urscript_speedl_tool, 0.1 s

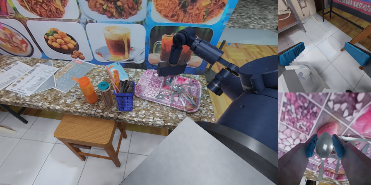R 187 631 624, -1 100 5, 98 1 18, 34. L -652 840 11, -51 66 55, 75 3 66, 91. Base. Head -42 50. Camera 682, 0 76 65, 100 1 0

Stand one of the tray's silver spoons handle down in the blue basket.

speedl(in_tool([-0.010, -0.044, -0.081, 0.02, 0.27, -0.71]), a=5) # right
rq_move(255) # right
speedl(in_tool([0.000, 0.000, 0.000, 0.00, 0.00, 0.00]), a=5) # left
rq_move(1) # left
set_base([0.000, 0.000, 0.00])
set_head([0.00, 0.00])
